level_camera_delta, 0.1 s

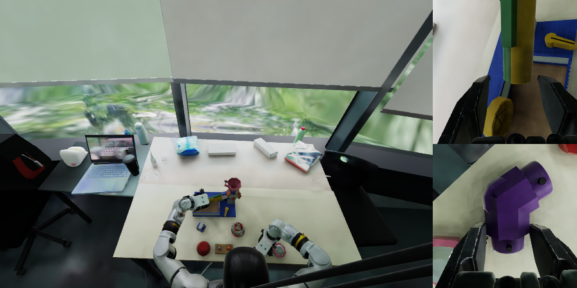R 230 989 296, -18 97 -14, -75 -5 66, 36. L -39 898 482, 66 58 48, 24 44 -87, 41. Camera 1016, 0 71 70, 100 0 0

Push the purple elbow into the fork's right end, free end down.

R499500500500500501464 L500500500500500500501
